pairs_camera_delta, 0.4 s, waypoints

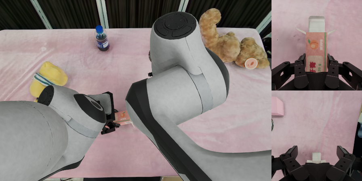R 103 20 625, 12 39 91, 13 91 -40, 85. L -79 110 774, 45 28 85, 14 92 -38, 42. Camera 832, 1 -38 -92

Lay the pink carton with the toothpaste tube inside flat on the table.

R: position x=+65 y=-7 z=+9 rotation rx=+0.5 ry=-6.4 rz=+2.3 | L: position x=+8 y=+11 z=+32 rotation rx=-1.5 ry=-10.6 rz=+4.6 grip=-1
